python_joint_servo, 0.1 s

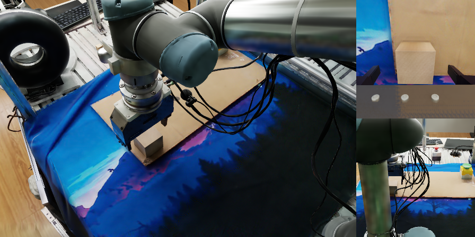R joints 7 -81 103 -113 -90 6, 506 175 76, 0 0 -100, 3 -100 0, 110. Camera 178 361 629, 45 -40 -79, -64 -77 2
arm.servo_j([0.122, -1.415, 1.804, -1.966, -1.570, 0.101])
arm.gripper.move(0.110)

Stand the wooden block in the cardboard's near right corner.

arm.servo_j([0.123, -1.394, 1.842, -2.024, -1.570, 0.105])
